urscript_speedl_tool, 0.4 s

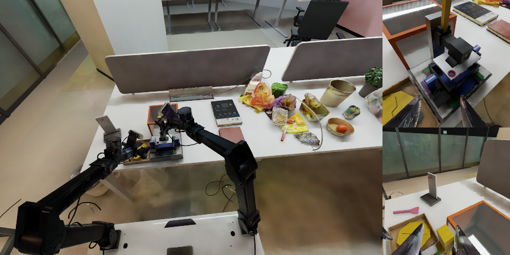R -189 578 546, -89 17 43, 44 1 90, 36. L -261 671 446, 49 51 71, 84 -6 -54, 49. Camera 831, -3 77 64, 100 3 0

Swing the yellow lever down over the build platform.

speedl(in_tool([-0.044, -0.096, -0.053, -0.01, -0.22, 0.01]), a=5) # right
rq_move(150) # right
speedl(in_tool([-0.013, -0.060, -0.006, -0.40, 0.11, 0.23]), a=5) # left
rq_move(109) # left
